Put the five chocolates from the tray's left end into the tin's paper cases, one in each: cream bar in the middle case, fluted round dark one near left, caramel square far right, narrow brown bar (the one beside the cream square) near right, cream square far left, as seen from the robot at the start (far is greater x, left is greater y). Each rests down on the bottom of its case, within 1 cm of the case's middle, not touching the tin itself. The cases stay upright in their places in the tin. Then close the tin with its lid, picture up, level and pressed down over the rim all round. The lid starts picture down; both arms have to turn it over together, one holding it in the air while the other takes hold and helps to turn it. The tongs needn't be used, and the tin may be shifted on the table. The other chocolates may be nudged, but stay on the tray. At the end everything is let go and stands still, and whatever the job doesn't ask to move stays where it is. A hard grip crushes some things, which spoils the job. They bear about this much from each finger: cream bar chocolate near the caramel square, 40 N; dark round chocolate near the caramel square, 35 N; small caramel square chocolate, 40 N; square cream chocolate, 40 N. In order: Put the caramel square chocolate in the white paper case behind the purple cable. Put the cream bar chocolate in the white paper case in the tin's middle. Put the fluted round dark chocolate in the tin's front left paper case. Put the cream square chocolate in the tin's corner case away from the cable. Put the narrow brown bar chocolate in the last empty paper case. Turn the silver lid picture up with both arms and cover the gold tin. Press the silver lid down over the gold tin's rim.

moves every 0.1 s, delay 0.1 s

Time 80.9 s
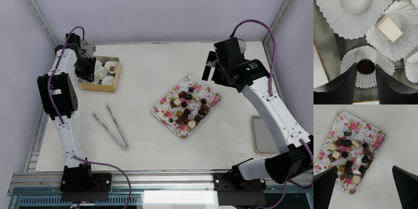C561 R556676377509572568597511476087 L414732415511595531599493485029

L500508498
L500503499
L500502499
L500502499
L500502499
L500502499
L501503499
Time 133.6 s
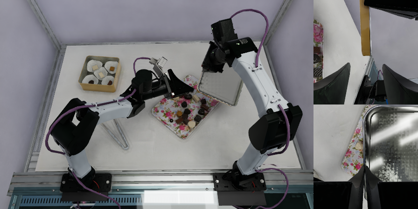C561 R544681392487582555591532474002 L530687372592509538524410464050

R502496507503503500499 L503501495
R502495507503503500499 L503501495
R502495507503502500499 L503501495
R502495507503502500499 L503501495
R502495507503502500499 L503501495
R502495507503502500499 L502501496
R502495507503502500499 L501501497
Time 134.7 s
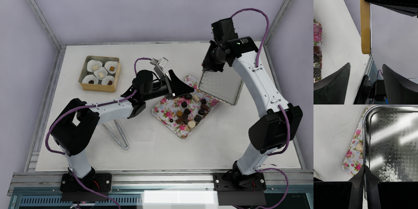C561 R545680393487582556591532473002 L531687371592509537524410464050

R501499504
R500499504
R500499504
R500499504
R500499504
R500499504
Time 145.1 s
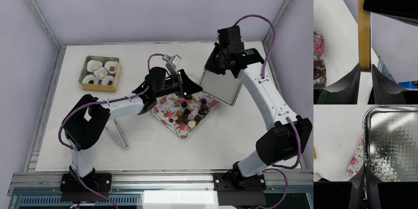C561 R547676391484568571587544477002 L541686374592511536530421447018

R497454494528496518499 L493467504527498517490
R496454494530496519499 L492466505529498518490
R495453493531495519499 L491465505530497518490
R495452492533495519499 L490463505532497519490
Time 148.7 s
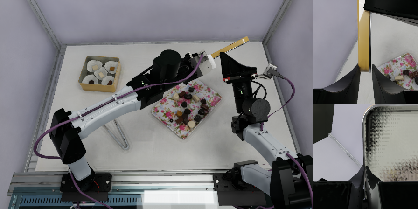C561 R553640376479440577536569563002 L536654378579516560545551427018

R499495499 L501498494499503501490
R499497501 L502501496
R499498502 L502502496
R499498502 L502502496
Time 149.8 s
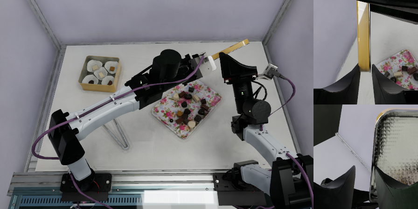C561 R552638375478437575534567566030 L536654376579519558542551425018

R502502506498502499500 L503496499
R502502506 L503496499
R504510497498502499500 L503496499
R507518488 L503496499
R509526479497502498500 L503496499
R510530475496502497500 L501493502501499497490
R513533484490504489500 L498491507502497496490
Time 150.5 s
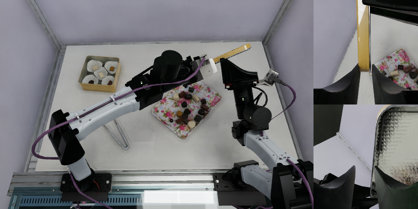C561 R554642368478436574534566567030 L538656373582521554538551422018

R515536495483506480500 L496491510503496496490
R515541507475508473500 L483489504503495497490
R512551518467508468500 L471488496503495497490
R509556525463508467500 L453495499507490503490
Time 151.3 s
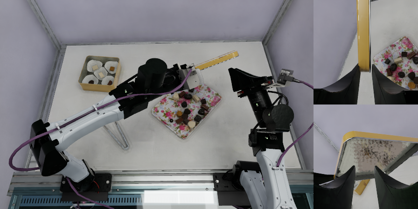C561 R562649367469474591572557540030 L521657370576524561537562431018

R519561511464509466500 L429536547522473527490
R521561509464509465500 L429531545523473526490
R523559506465510465500 L428519543525474525490
R523556503466510464500 L427511543528474523490
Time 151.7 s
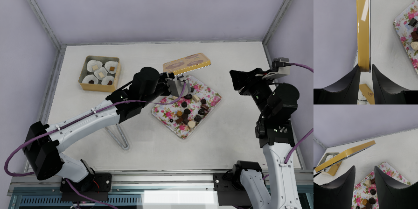C561 R566658371473507596588542521030 L503675380554534577525581446018

R524553499467510464500 L427508542529474523490
R527550497468510463500 L429506539525470520490
R530547496468510463500 L431504537522466517490
R527538493475508471500 L437502535517461511490
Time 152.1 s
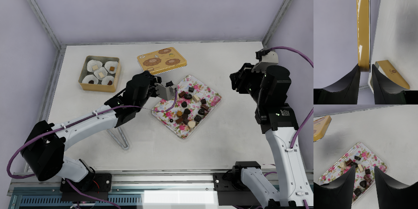C561 R569669374488540591599515507030 L484681391527526593512595470018

R522527490483506479500 L439510532512458508490
R518518487490504487500 L438516528508455506490
R512511490493503491500 L437513525507454505490
R509508492495501493500 L437506524509452503490
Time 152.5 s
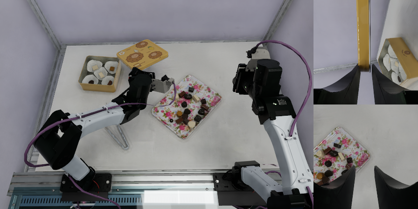C561 R573673373496548588600505502030 L472689398497525597509596475018

R507507492495501494500 L438502522510452500490
R506506493495500495500 L437506519510451500490
R506506493495500495500 L435513515508452502490
R505506493496500495500 L437521506503459504490
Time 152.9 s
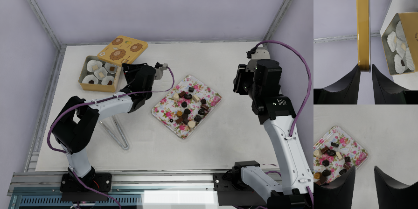C561 R573673373497549587600504501030 L459691407462519590514598485018

R505505493496500496500 L439528498499466506490
R505505493496500496500 L444530491496474508490
R505505493496500496500 L448530490495478508490
R505505493496500496500 L461523490497483507490
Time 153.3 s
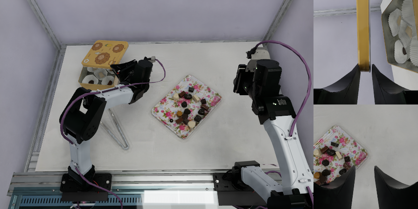C561 R573673373497549587600504501030 L446699409442520579513598485018

R505505493496500496500 L472517489498487506490
R505504494497500496500 L480512488499489505490
R504502496498500497500 L483510488500490505490
R503500498 L484510488500490505490
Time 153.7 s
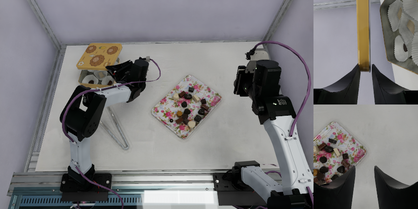C561 R574675372498552586600501502030 L442701410439521577513598484018

R502499499 L484510488500490505490
R502499499 L484510488500490505490
L484510488500490505490
L484510489500490505490
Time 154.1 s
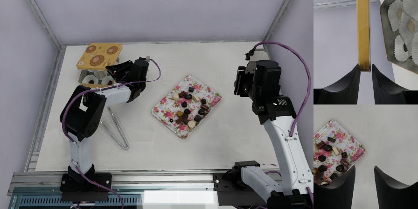C561 R574675371498552585600501502030 L442701409439520577513598484018

L484510488500490505490
L486509489500491504490
L487506491501492503490
L488504491501492503490
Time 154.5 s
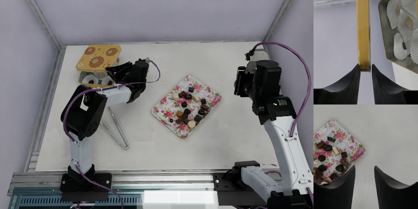C561 R574675371498552585600500503030 L442702409438520576512598483018

L488504491501492503490
L488504491501492503490
L488504492501493503490
L488504492501493503490
L488504492501493503490
L488504492501493503490
L488504492501493503490
L488503492501493503490
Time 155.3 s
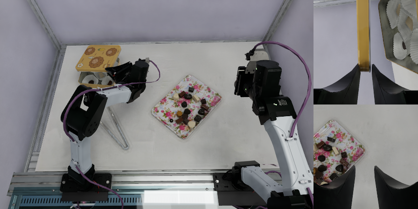C561 R574675371498552586600500502030 L441702408437520575511598483018

L489503493501493503490
L491502495501494502490
L494501496501496501490
L495500497501496501490
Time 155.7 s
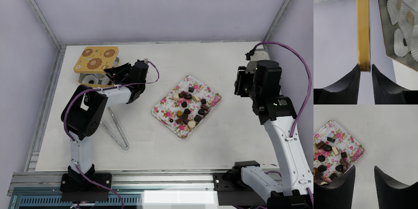C561 R574675371498552586600500502030 L440703407435519573510598483018

L495500497501497501490
L495500497501497501490
L495500497501497501490
L495500497501497501490
L495500497501497501490
L496500498500497501490
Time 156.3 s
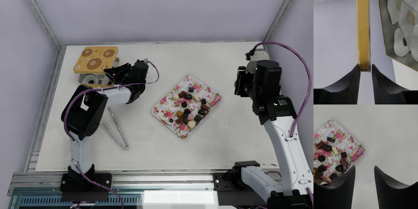C561 R574675371498552586600500502030 L440703407434519573510598484018

L496500498
L496500499
L497500499
L497500499
L497500499
L497500499
L497500499
L497500499
L498500499
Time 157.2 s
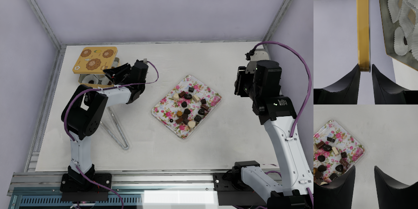C561 R574675371498552586600500502030 L439703407433518572510598484018

hold
hold
hold
hold
L499505501
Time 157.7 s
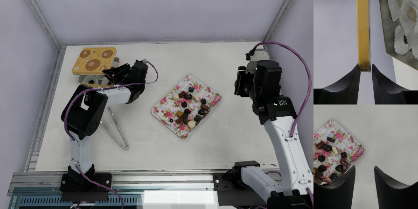C561 R574675371498552586600500502030 L438703406432518571510598484018

L497511501499498499490
L497516501
L497518501
L499516501
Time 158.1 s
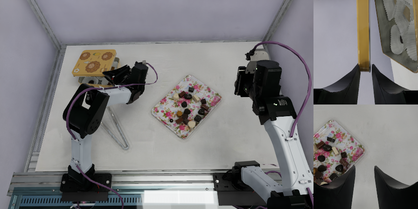C561 R574675371498552586600500502030 L437708406431520570510598482018

L501514500
L502510499
L503507497503500499490
L504504495503500499490
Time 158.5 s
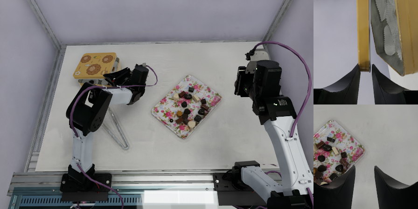C561 R574675371498552586600500502030 L437712407431520569510598481018

L505504493503500499490
L506505491
L508506489503501500490
L509507488503501501490
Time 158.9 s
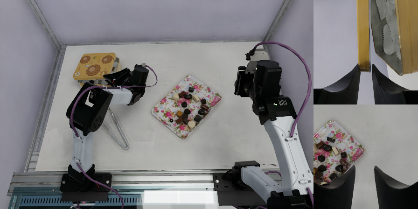C561 R574675371498552586600500502030 L438712405431519569511598484018

L509508488503501502490
L507508491504500502490
L506509493505500503490
L505510493504501504490
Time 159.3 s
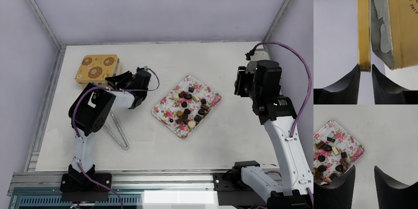C561 R574675371498552586600500502030 L440714403430516570510599487018

L505510494504501505490
L504507495502501504490
L505507496502501504490
L505507495501502505490
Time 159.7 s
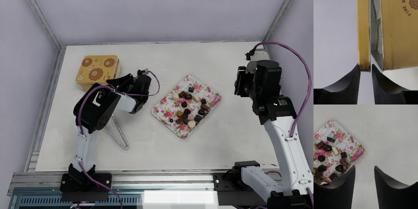C561 R574675371498552586600500502030 L440717402429511570508599492018

L505507495501502504490
L504505495500502504490
L504503496498502503490
L503502496498503503490
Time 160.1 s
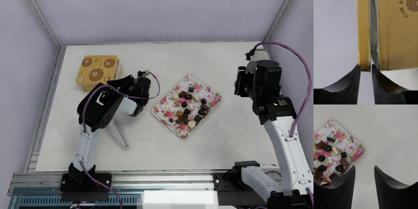C561 R574675371498552586600500502030 L440718402429508570506600495018

L503502496498503503490
L503502496498503502490
L504502497498502502490
L504502498498502502490
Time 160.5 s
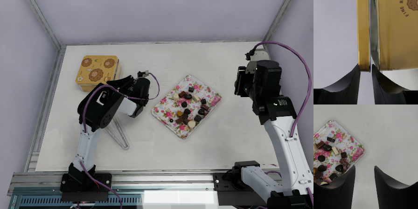C561 R574675371498552586600500502030 L440718402429507570505600495018

L504502498497502502490
L504502498497502502490
L504502498497502502490
L504502498497502502490
L504502498497502502490
L504502498498502502490
L503502498498502502490
L502502499498502501490
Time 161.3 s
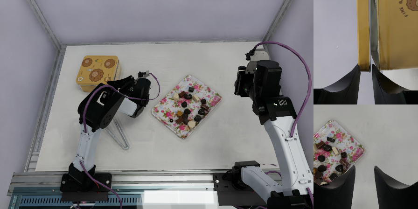C561 R574675371498552586600500502030 L441718401429507570504600494018

L500503499
L500503499
L499502500
L499502500
L499502500
L499502500
L499502500
L499502500
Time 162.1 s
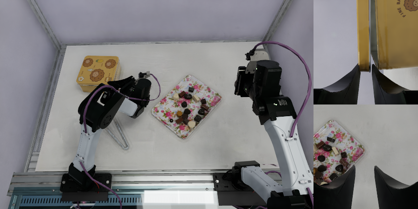C561 R574675371498552586600500502030 L441718401429507570504600493018

hold
hold
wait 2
L502499500500501500514
L503499499500501500508
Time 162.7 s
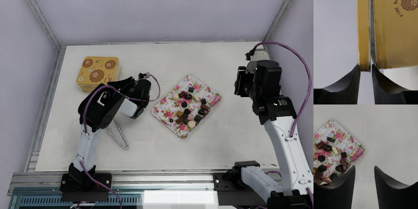C561 R574675371498552586600500502030 L441718401429507570503600493022

L507499495500501500507
L510502492
L513502488
L515502485
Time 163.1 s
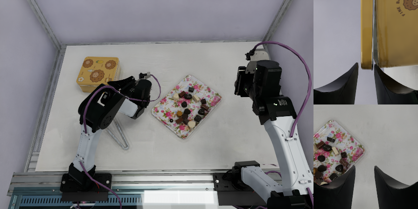C561 R574675371498552586600500502030 L443718399430507571503600493024

L511494487493503493500
L507484490487503486500
L501469496482504479500
L501459502479504472500
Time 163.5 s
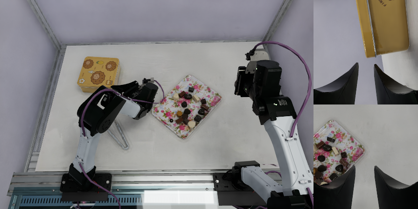C561 R574675371498552586600500502030 L447715397435521573510598481024

L494466507473507472500
L484478509468510475500
L478493515465514479500
L479501520464518482500
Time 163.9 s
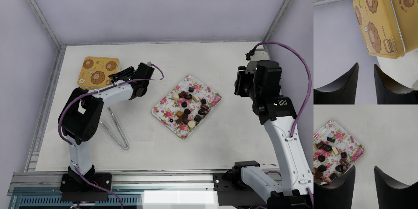C561 R574675371498552586600500502030 L441707403448553567530585456024

L484499527465522482500
L488495531468525482500
L490497532468526482500
L490505529466527483500
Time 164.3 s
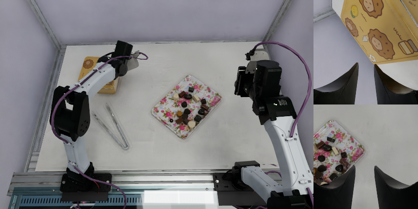C561 R574675371498552586600500502030 L434703413467574559534567434024

L489512526465527484500
L488514523466525485500
L488523515474518488500
L489532507480511492500
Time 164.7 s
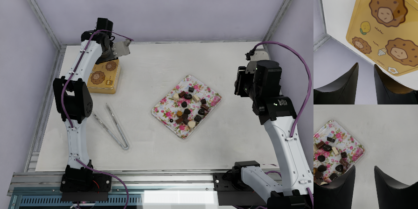C561 R574675371498552586600500502030 L426704428487589543527545415024

L496530492484507495500
L502516492490504496500
L506502496496503496500
L506494498500502496500
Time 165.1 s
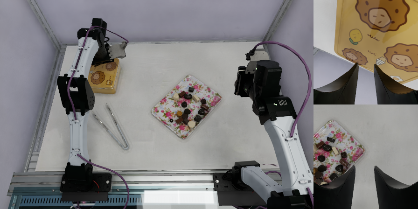C561 R574675371498552586600500502030 L423713426490595530525532409024

L506493500501502497500
L505493501501502497500
L505493501501502497500
L505493501501502497500
L505493500501502497500
L505493500501502497500
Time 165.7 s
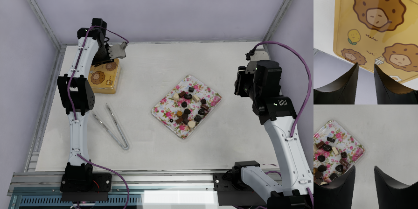C561 R574675371498552586600500502030 L424713426491595530525532408024

L504493501501501497500
L503493500
L503493500
L503494501
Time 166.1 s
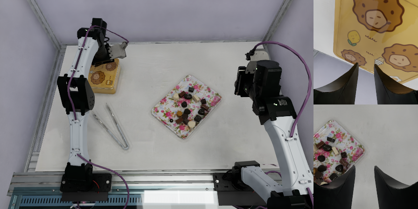C561 R574675371498552586600500502030 L424713426492595530525531408024

L503494501
L503494501
L503494501
L503494501
L503494501
L502496500
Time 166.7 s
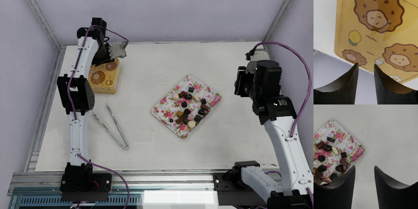C561 R574675371498552586600500502030 L424713426492595531525532408024

L502496500
L502497500
L502497500
L502497500
L501497500
L504502498499501499500
L506508496498501499500
L508514495497502499500
L508519493496502500500
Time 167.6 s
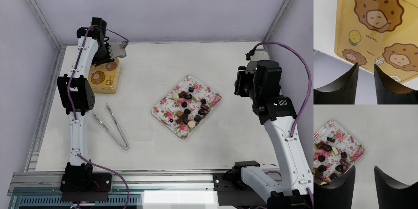C561 R574675371498552586600500502030 L424714425492595529525530408024

L509516496497502499500
L508510500
L506508503500501499500
L504511502
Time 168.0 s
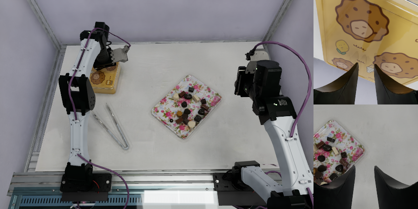C561 R574675371498552586600500502030 L426718424492596526524527407024

L505516498497501499500
L506522494494501498500
L507526490492501498500
L507531487490501497500
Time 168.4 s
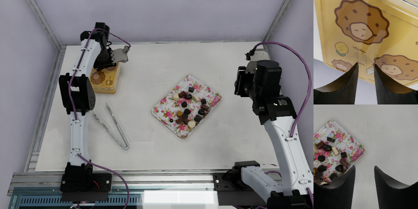C561 R574675371498552586600500502030 L426720423493597525524526406024

L507533484488501497500
L507537481487500497500
L508543478484500497500
L509548474482500496500
L509548474482501496500
L509547476483501496500
L509547476483501496500
L509547476483500496500
L509547476483500496500
L509547476483501496500
L509547476483501496500
L509547476483501496500
L507535483488500497500
L506522490493500498500
L504510497498501499500
L502498503502501500500
L502479502506501500500
L502460500510501499500
L502445489511501499500
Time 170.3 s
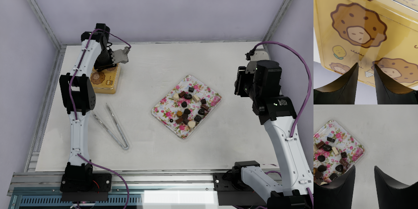C561 R574675371498552586600500502030 L426720423493597524523525406024

L502431478513501499500
L502428466512501499500
L503434459510502499500
L503450453506502499500
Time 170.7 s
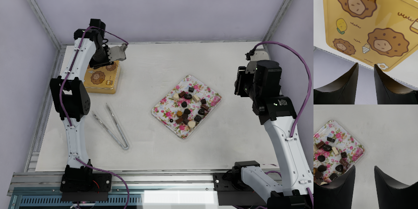C561 R574675371498552586600500502030 L426701414494594533523533409024

L502464449502502500500
L501488444496502501500
L501505442492502501500
L501509457492502501500
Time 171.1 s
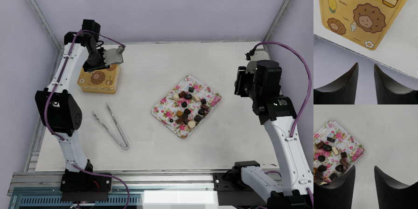C561 R574675371498552586600500502030 L426694398495595532521532408024

L501506476495501501500
L501499492
L501498495
L501498495
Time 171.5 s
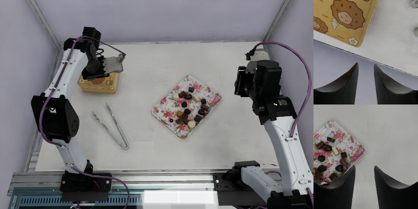C561 R574675371498552586600500502030 L427696393494596528521528406024

L501498496
L501499495
L501499496
L501499496
L501498496
L500498496
L500498496
L500498496
L500498496
L500498496
L500498496
L500498497
L500498498
hold
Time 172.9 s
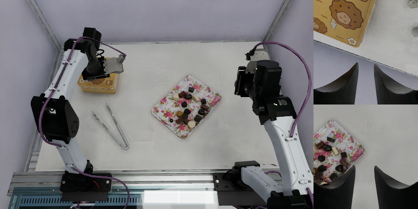C561 R574675371498552586600500502030 L427696392494596528520529406024

hold
hold
hold
hold
